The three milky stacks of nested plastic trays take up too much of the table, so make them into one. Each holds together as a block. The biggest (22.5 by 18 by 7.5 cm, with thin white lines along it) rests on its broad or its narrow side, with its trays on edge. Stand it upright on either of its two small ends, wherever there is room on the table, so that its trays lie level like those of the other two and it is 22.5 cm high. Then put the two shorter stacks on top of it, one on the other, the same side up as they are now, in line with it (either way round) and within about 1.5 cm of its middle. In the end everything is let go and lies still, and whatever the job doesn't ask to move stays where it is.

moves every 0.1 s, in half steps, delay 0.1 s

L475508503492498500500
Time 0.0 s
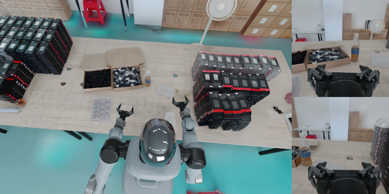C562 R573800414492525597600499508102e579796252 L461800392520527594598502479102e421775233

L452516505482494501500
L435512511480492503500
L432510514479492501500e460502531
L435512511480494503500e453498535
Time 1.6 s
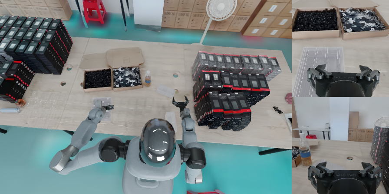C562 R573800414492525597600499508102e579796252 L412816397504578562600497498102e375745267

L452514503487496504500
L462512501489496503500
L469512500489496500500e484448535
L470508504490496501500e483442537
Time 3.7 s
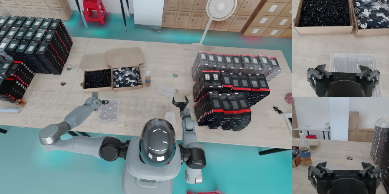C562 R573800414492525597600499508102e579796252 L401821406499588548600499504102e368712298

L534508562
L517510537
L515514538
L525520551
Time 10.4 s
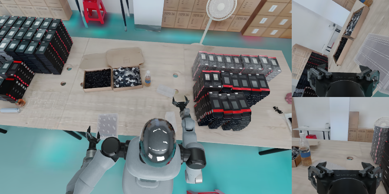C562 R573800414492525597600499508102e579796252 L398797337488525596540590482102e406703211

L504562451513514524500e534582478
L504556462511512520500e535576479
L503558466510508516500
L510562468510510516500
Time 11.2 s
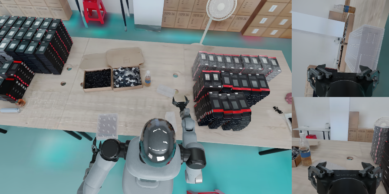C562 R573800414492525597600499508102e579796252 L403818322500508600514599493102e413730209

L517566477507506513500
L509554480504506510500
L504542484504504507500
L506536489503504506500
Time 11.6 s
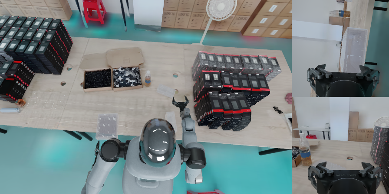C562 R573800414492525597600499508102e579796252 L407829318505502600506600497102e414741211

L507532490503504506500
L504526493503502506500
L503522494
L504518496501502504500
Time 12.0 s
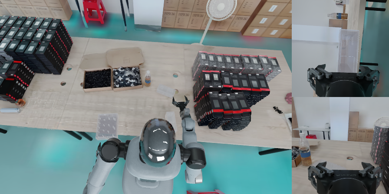C562 R573800414492525597600499508102e579796252 L408834316506501600503600499102e415746213

L504516496
L504514499503502503500
L504514499
L501512499503502503500
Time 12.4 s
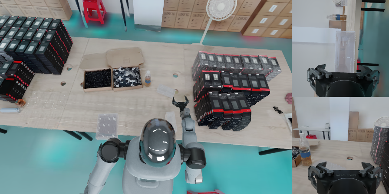C562 R573800414492525597600499508102e579796252 L409837315508500600501600500102e416749214

L500508500
L500504503
hold
hold
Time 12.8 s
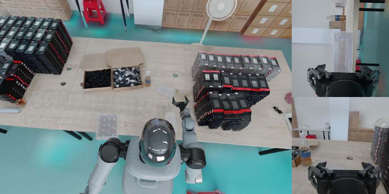C562 R573800414492525597600499508102e579796252 L409838315508499600500600501102e416751215

hold
hold
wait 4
L513502527
L525504554
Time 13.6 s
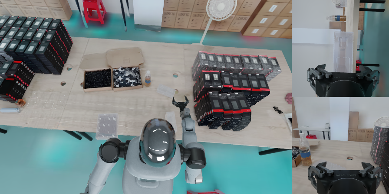C562 R573800414492525597600499508102e579796252 L409838316509500600500600500102e416751215

L521496544
L513494541
L507502544
L507496552
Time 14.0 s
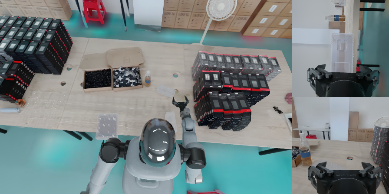C562 R573800414492525597600499508102e579796252 L413839324509500600500600500102e416753216

L503496531
L501496524
L501498524
L501496527
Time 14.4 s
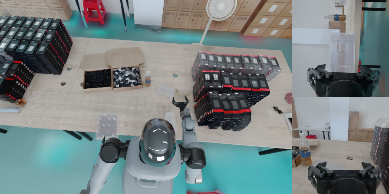C562 R573800414492525597600499508102e579796252 L414839331509500600500600500102e416756218

L500498520
L500498517e487500507
L500498517e487498507
L506498517
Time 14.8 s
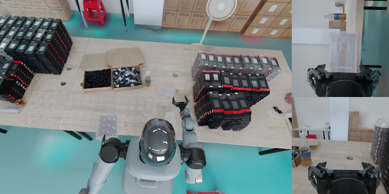C562 R573800414492525597600499508102e579796252 L413838335508499600500600501102e415757219

L504500516
L503500511
L501500507
hold
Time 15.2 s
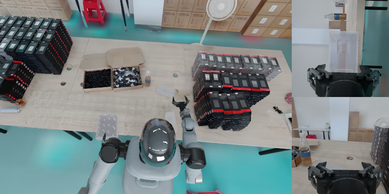C562 R573800414492525597600499508102e579796252 L414838337509499600500600501102e414757220

hold
hold
L500500500499500499460
L500500500499500499460
L501498499500500500460
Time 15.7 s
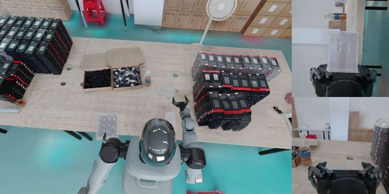C562 R573800414492525597600499508102e579796252 L414838338508499600500600501074e414757220

L500500497500500500460
L500498497500500500460
L500498497500500500460
L500498497500500500460
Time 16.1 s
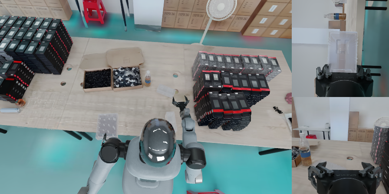C562 R573800414492525597600499508102e579796252 L414839338508500600500600500071e414757220

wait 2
L503470500
L504440504499500501490
Re533492499 L518430521492506503490
Re542490500 L531432537484510504490
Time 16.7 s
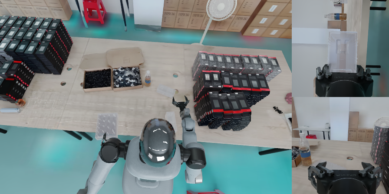C562 R573800414492525597600499508102e580796252 L415833338509503600499600497071e412751217

L538432544484510504490
L542434545484512504490
L545438548483512506490
Re528492503 L544440550483512506490
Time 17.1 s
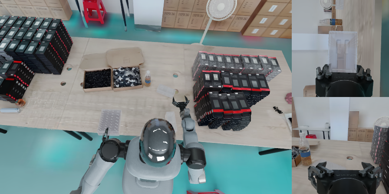C562 R573800413492525597600499508102e585794251 L421823345515518597494598483071e405737215

Re533492502 L546440550482512504490
L545440548480512506490
L546440547483514506490
L548440548483514506490
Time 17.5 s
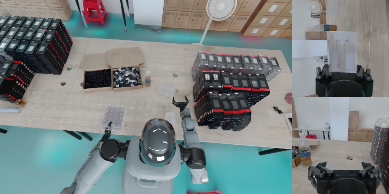C562 R573800414492525597600499508102e589793252 L429814354522534591488594468071e398727218

L546442547482512507490
Re518494501 L546440547483512506490
R496502490493500499500e523492500 L546442547482514504490
R493504482486500497500 L546444547482514507490
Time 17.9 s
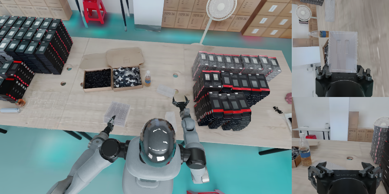C562 R573800413493526596600499508102e590793252 L437805362527549583482587454071e390722225

R489498477486500500500 L546442547482514507490
R487500470480500500500 L546440550483512506490
R489504463476500498500e520494506 L544440550484512507490
R489496466476500498500e609458524 L542444548484514507490
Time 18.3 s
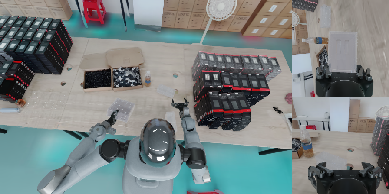C562 R571802407493541591600500507102e597790253 L446795371531565570473576441071e378724244

R487498462475500497500 L544448550482512507490
R486500458476496493500 L544452553482508507490
R482502456476496493500 L542456551482508507490
R485502453475498494500e602418563 L542464551480506508490
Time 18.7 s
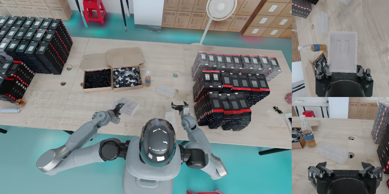C562 R569804399494556583600501506102e618779260 L455788378533575557467566433071e369723269

R483498452476498496500 L544470555480504508490
R485498453479498496500 L545474554480502508490
R482500448477498497500e545446548 L545484551479498507490
R483502441475498497500e541446550 L551488551479496507490
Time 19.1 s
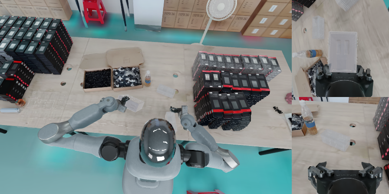C562 R566806387495573569600501506102e632766272 L467784387530586541461550422071e371707306

R485498445476498496500 L549490553479494507490
R483500443477498497500 L551500551479492507490
R479500436476498498500e513478533 L554508548479490507490
R480502435476498498500e514474534 L555510544482490507490
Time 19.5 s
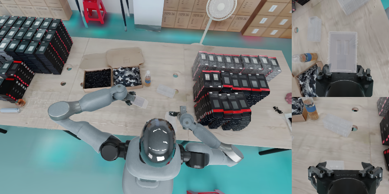C562 R563807374496585553600500506102e636760279 L479784394524593526463534414071e384693331

R483500438479498498500 L554512543482488507490e587454585
R485502433479500498500 L554516540480488506490e592456578
R482502431479500498500e521450544 L548516545482488507490
R483500455486498500500e524442544 L530508535490490504490
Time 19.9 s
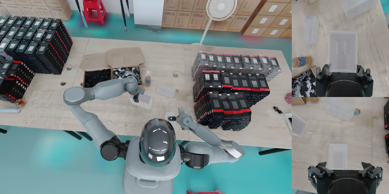C562 R560808361497592540600501506102e638757284 L489787399519597515467521408071e399687347

R496500459487498496500 L537510531487490504490
R489504449484500499500 L548514531483488506490e590478548
R489502449486498497500 L554514534483490506490e600474547
R493500462489498497500e511454534 L530508538490492504490
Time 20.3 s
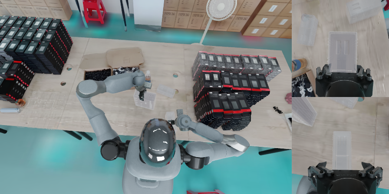C562 R558809351498596529600501505102e642747292 L498791403515599504472509404071e414684357

R497498483 L518512530494492503490
L513522516496494501490e540492511
L511522509e538484507
Re507468513 L503514514499498501490
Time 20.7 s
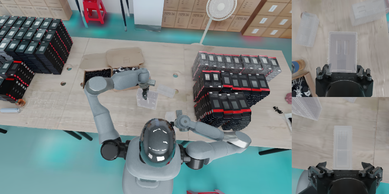C562 R558809348499597526600500506102e643740296 L503795406513599500476503403071e425683361

Re508460517 L504510513
R503498503 L506510509497498500490
L506512506e533484504
L507510507499498501490e537478503
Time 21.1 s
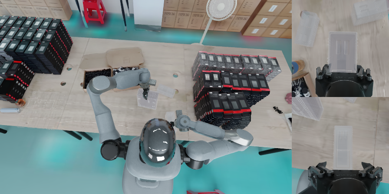C562 R557809348499597526600500506102e644736298 L504798407513599498477501403071e429683362

Re504472510 L501506513
Re504472510 L501502510
R504500501 L500500506
hold
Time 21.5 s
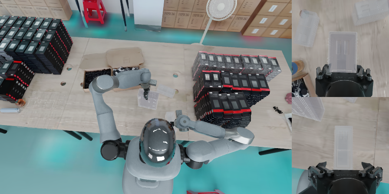C562 R557809348499597526600500506102e644733300 L505799408512599498477501403071e433680363

L501498504
L501498504
hold
hold
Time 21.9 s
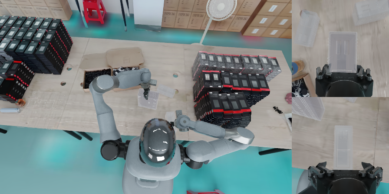C562 R557809348499597526600500506102e645733300 L505799409512599498478501403071e433681363

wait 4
L499506499
L500512500
L500512500
L499512501e520490500
L500514503e523486500
L497506506
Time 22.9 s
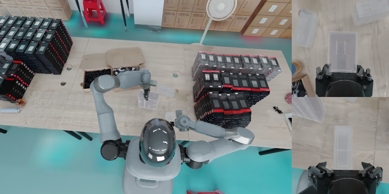C562 R557809348499597526600500506102e645733300 L505802408512599498477500403071e435680363

L497504506
L500506506
L500512503
L500514500e517496503
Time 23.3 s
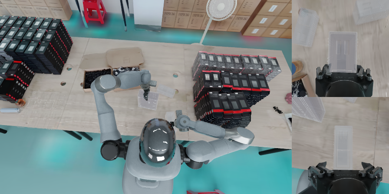C562 R557809348499597526600500506102e645733300 L505804409512599498478501403071e437680363

L500514500e518492501
L500500500
hold
hold
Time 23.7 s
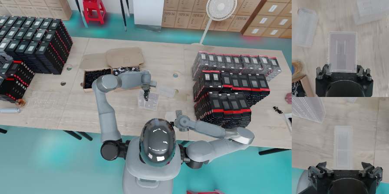C562 R557809348499597526600500506102e645733299 L506805408513599498478501403071e438679363

hold
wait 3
R500520506 L500500500500500500532
R500540508 L500500500499500499532
R500560508 L500500500499500499528
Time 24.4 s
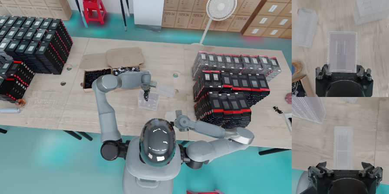C562 R557811349498596527600500506102e644734300 L505805408512599498478501403083e438679363

R499568510 L500500500500500500511
R500568511e491510517 L497474500e504476490
R500564511e491506520 L493446501e500460480
R503550514 L483428506
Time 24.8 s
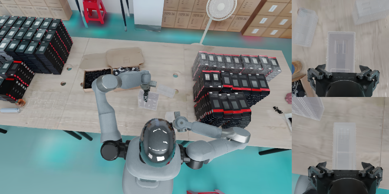C562 R557824351498597526600500506102e643737301 L505802408512599498478501403102e438676362

R501544513 L473432501
R500540508 L469436500
R500524503 L453458501
R500510500 L435478500
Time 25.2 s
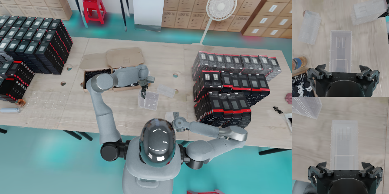C562 R557832353499597526600500506102e642739303 L498787409513599499477502403102e433668356

L424492497
L428494495e462484476
Re500490508 L429498497e463488477
Re501488510 L426500497
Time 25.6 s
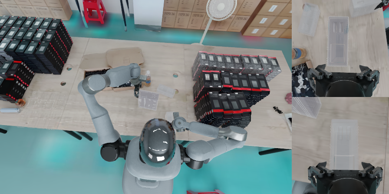C562 R557833353499597526600500506102e641740303 L485786409512599499477501403102e425666352

L455500497
L455500497
L443498497
L424500500
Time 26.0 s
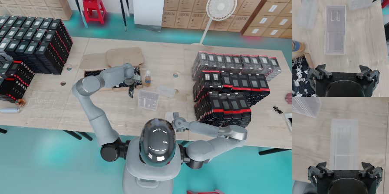C562 R557833353499597526600500506102e641738304 L474786409512599498477501403102e419665349

L458500497
L458500497
L445498496
L434500498
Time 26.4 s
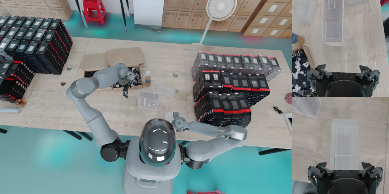C562 R557833353499597526600500506102e641738305 L463786409512599498477501403102e413665345

Re500488508 L453500498
Re500486508 L463500500
L467498501
L472498500
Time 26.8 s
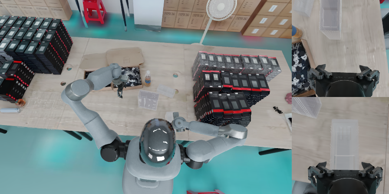C562 R557833353499597526600500506102e641737306 L453787409512599498477501403102e408666342

L477498500
L480498500
L482498501
L484498501
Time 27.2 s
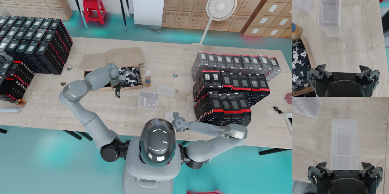C562 R557833353499597526600500506102e641737306 L449786409512599498477501403102e406666340

L483500500
L483500500
L489500500
Re501490507 L496498501
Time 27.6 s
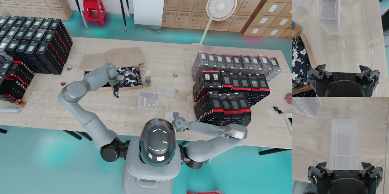C562 R557833353499597526600500506102e641736306 L446787409512599498478501403102e404666339

Re501490507
hold
hold
hold
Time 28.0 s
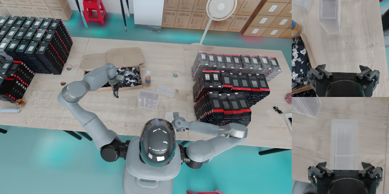C562 R557833353499597526600500506102e641736307 L446787409512599498478501403102e404667339

R500500500500502500460
R500500500500502500460
R500500500500500500460
R500500500500500500460
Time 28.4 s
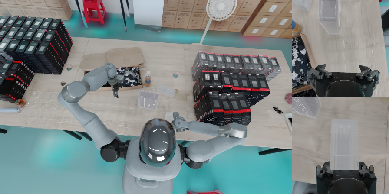C562 R557833353499597526600500505074e641736307 L446786409512599498477501403102e404667339

R500500500500500500460
R500500500500500500460
R500500500500500500460
hold
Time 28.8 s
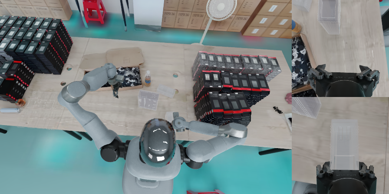C562 R557833353499597526600500505074e641735307 L446786409512599498477501403102e404667339

hold
R500468503500498500490
R500436503
R491402523504482501490
R484390535504468501490
R483386548504462501490
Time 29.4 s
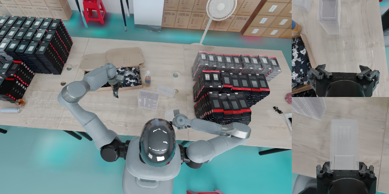C562 R556820354496597523599500514074e643730307 L446786409512599498477501403102e404667339

R484388549506460500490
R486390551506462500490e497362528
R487390552506462500490e466240537
R496386552504458496490e419164521
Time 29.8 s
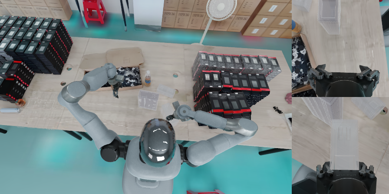C562 R550801361487597522592503540074e642713310 L446786409512599498477501403102e404667339

R505372559504454493490e363128487
R515360567506450492490e326142455
R527350578507452490490e316196431
R518356586506452489490e331276440
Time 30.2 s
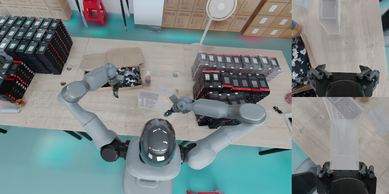C562 R543786366479596518577505563074e627670314 L446786409512599498477501403102e404667339

R501368592507452490490e359354465
R478404589506460492490e390420502
R464444580504470496490
R454472565501474499490
